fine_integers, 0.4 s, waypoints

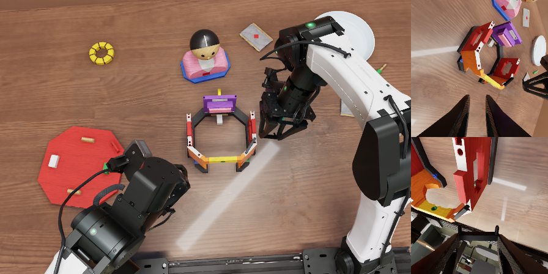R 278 -94 129, -42 32 -85, -2 -94 -35, 42. L 192 108 177, 56 -34 -75, 42 -66 62, 18. Camera 30 52 850, 33 0 -94, -6 -100 -2
27822,-9356,12888,-27258,-755,5992,4206,19209,10802,17656,23830,8263,5980,1829

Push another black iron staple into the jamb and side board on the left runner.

23157,3381,16271,-24800,5051,8276,0,19217,10815,17658,23823,8271,5985,1862
